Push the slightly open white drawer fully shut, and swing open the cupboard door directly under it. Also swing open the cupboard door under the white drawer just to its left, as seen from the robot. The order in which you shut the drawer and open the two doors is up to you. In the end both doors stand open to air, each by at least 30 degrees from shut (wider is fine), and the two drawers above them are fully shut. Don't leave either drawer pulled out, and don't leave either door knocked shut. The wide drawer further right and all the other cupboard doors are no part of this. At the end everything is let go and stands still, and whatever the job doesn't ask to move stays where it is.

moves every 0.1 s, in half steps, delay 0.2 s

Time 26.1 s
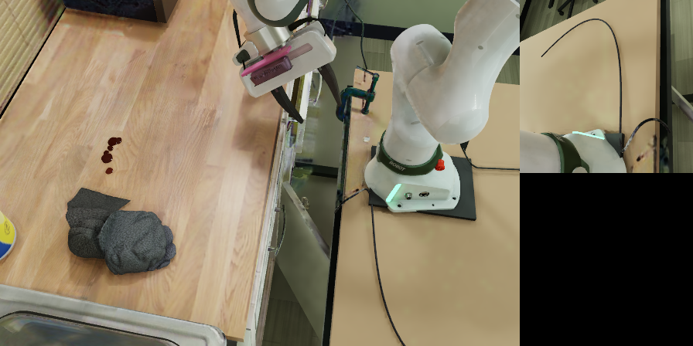C558 R530695414553572455420560503088e595585420

R482492556495542482500
R483494558496540483500
R485496562496542483500
R486496549496536486500
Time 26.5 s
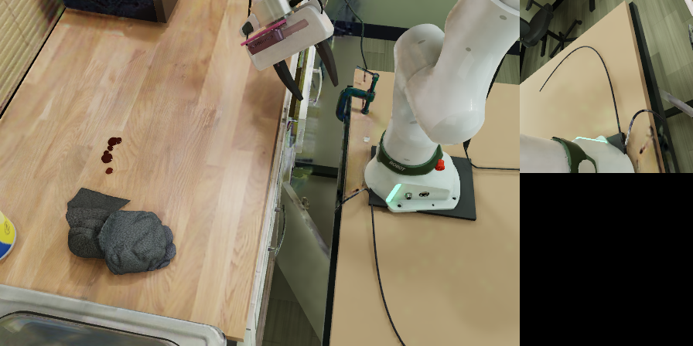C558 R530694427547566441429568520088e586584419

R492498560495540488500
R495500568495542488500
R495500560495538490500
R504504568497538492500
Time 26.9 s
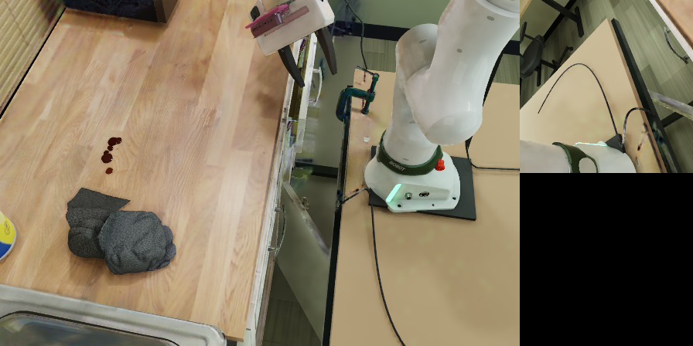C558 R530694435539562432438572530088e581583419

R510508573497538494500
R508508569498536496500
R515512573499538499500
R520516577499540499500
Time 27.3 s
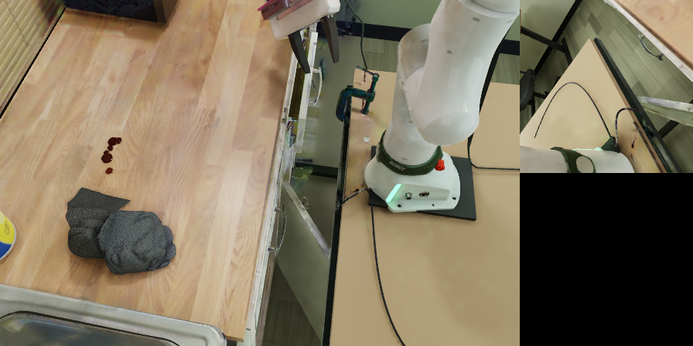C558 R533694446528560425447574540088e575584420

R521518573499538501500
R524524575497542500500
R524528578497544500500
R516526566496534499500
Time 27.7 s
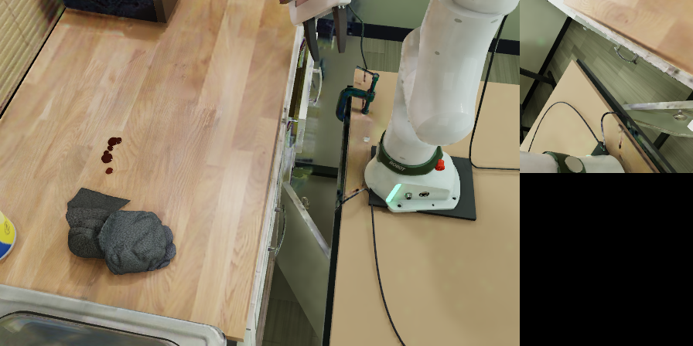C558 R538696456512560421455574549088e568585422

R518532567494538497500
R517538571494542497500
R518544576491548498500
R522548577490550499500
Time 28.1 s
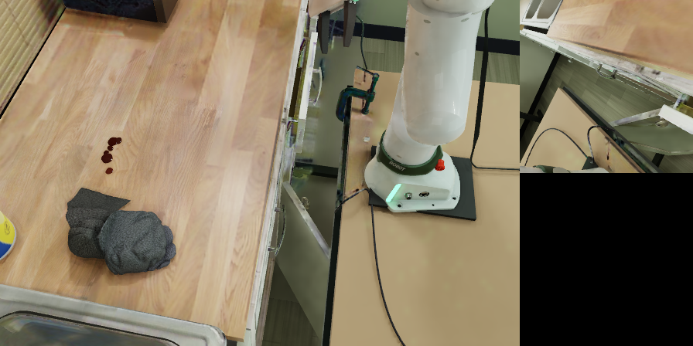C558 R543699465495558418465575556088e557588426

R521552575487550499500
R518554573486550501500
R515556567485550502500
R512556565485550502500
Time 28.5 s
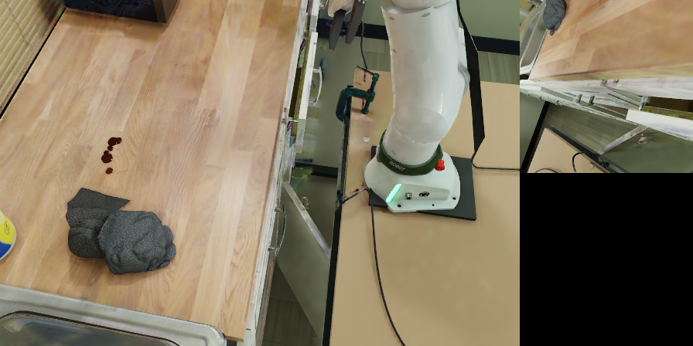C558 R548705474473553420480579558088e547597436

R510556560485550502500
R509556559483550504500
R506558559482550502500
R506558559480550501500
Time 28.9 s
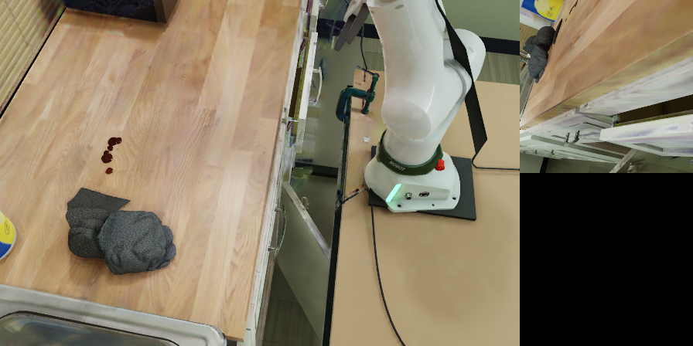C558 R551713482451545426492583555088e545606450

R506562559477550501500
R504566558475550501500
R503572556473550503500
R503578556472548504500
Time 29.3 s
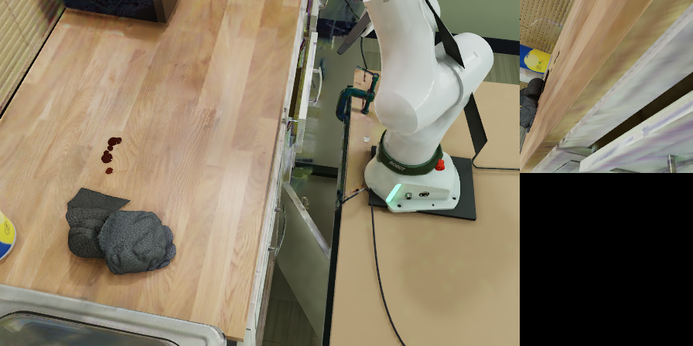C558 R553721488432536437503588548088e548616461

R500586554471546506500
R497592554469544507500
R496570540476530506500
R493572534475526507500
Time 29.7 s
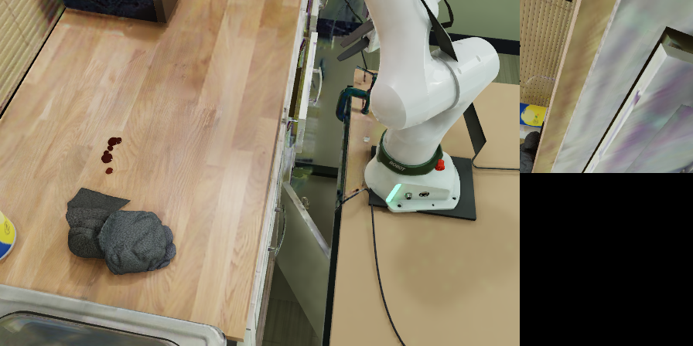C558 R554731495416526452509594534088e554627471

R489576536474524508500
R486574536475522507500
R485584532474520508500
R485592529474520508500
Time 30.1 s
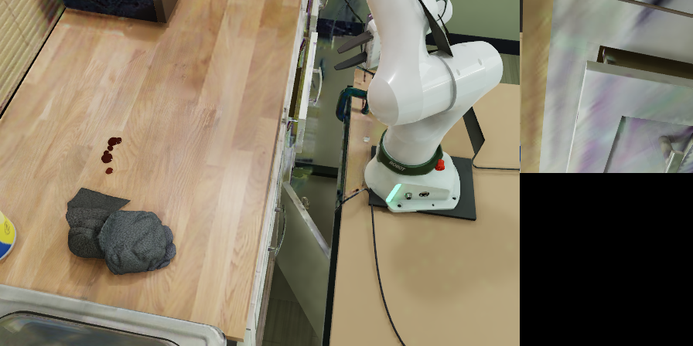C558 R553742498409516462508597521088e560639478

R483598528472520510500
R488574522479516508500
R487576515482512505500
R486576512485508502500
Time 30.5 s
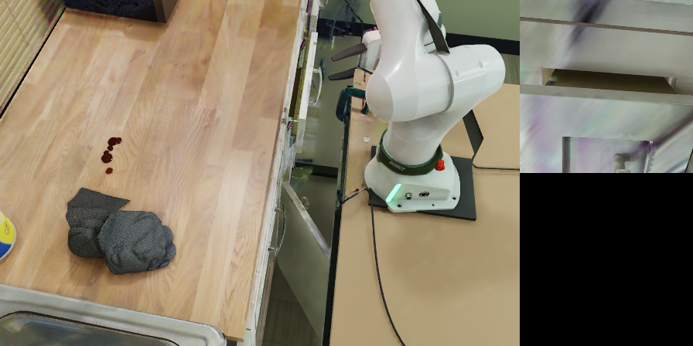C558 R550754501405506469504599510088e565651482

R482576511486508501500
R485560511490506499500
R486556506493502496500
R488552505494502495500
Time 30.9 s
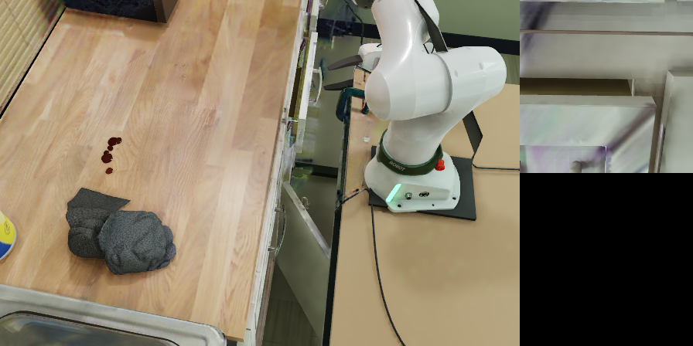C558 R548764501404501473500600503088e568660483

R488548505495500493500
R488546505495502493500
R490542505497502492500
R492540506497502492500
